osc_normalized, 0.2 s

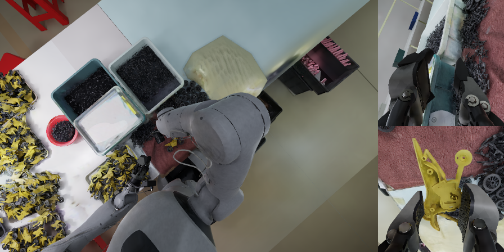R 284 -271 150, 0 -2 -100, 98 -21 0, 37. L 250 -31 153, 41 -91 -3, -47 -18 -86, 20. Camera 206 -293 930, 4 -3 -100, -64 -77 0

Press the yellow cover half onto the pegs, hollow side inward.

[0.050, 0.178, 0.013, 0.062, 0.046, 0.201, 1.00, 0.001, -0.009, -0.002, 0.250, -0.539, -0.027, 0.65]
